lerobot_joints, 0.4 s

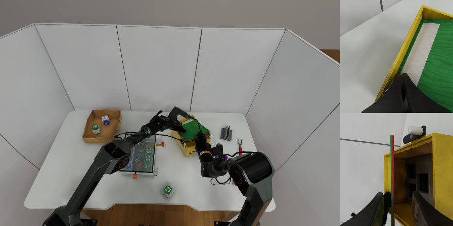R joints 25 103 -29 28 -49 69, 399 -203 146, 92 6 -40, -38 -19 -90, 31. L joints -36 150 -127 0 29 0, 526 -100 98, 54 -43 -72, -62 -79 0, 0. Camera -103 -45 923, 65 -1 -76, 1 -100 2
{"right_j1.pos": 25.2, "right_j2.pos": 103.1, "right_j3.pos": -29.5, "right_j4.pos": 27.9, "right_j5.pos": -49.2, "right_j6.pos": 69.1, "right_grip.pos": 31, "left_j1.pos": -36.0, "left_j2.pos": 150.2, "left_j3.pos": -127.3, "left_j4.pos": 0.1, "left_j5.pos": 28.6, "left_j6.pos": 0.2, "left_grip.pos": 0}

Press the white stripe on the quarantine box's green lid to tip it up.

{"right_j1.pos": 23.2, "right_j2.pos": 107.3, "right_j3.pos": -34.7, "right_j4.pos": 25.3, "right_j5.pos": -48.9, "right_j6.pos": 70.1, "right_grip.pos": 30, "left_j1.pos": -36.0, "left_j2.pos": 150.2, "left_j3.pos": -127.3, "left_j4.pos": 0.1, "left_j5.pos": 28.6, "left_j6.pos": 0.2, "left_grip.pos": 0}
